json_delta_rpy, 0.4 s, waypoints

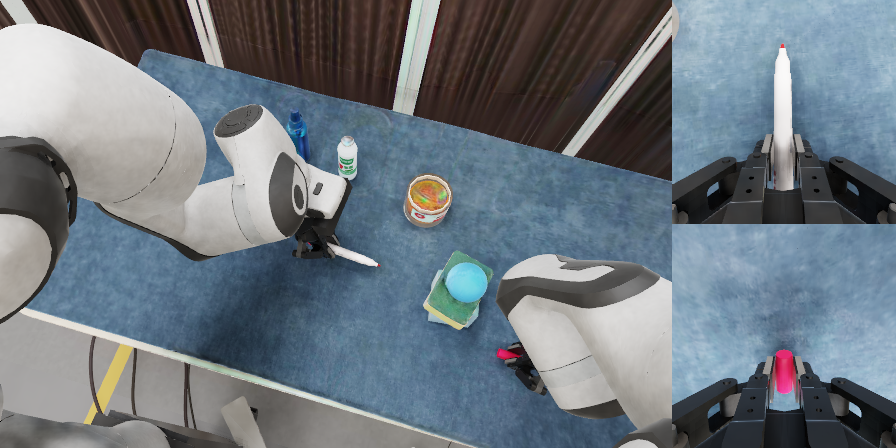R 341 -293 36, 1 23 -97, -100 6 1, 15. L 436 59 42, -3 -37 -93, -100 7 0, 15. Camera 105 -55 860, 41 13 -90, 29 -96 0

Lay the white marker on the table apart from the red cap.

{"right": {"position": {"x": -0.2, "y": 2.4, "z": -7.7}, "rotation": {"roll": 0.3, "pitch": -0.3, "yaw": -0.1}, "grip": 0.01}, "left": {"position": {"x": 2.1, "y": -2.6, "z": -18.0}, "rotation": {"roll": -0.3, "pitch": -0.2, "yaw": 0.3}, "grip": 0.00}}
